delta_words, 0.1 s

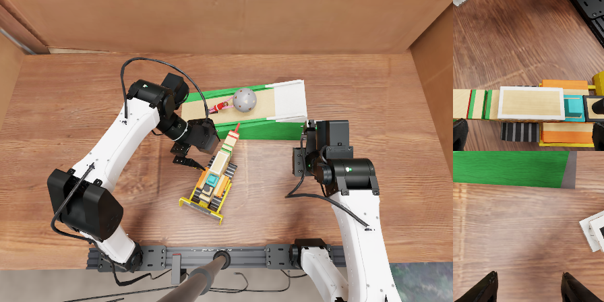R 207 658 208, -2 91 42, 100 0 4, 41. L -49 657 219, 63 71 -32, -42 -3 -91, 87. Camera 850, 0 95 33, 100 0 0

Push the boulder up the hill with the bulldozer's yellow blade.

R right 0 tipaway 0 open 1 L left 5 up 5 near 3 tipaway 2 open 1
